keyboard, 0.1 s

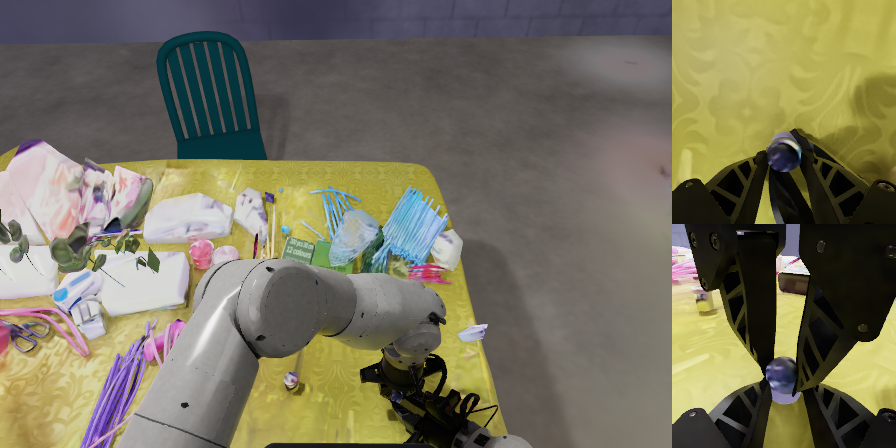R 94 912 418, -65 35 67, 71 0 70, 22. L 91 888 416, -1 100 -1, 99 1 15, 24. Camera 918, -2 71 70, 100 3 0

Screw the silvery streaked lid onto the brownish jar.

R> x22 L> e4 x24
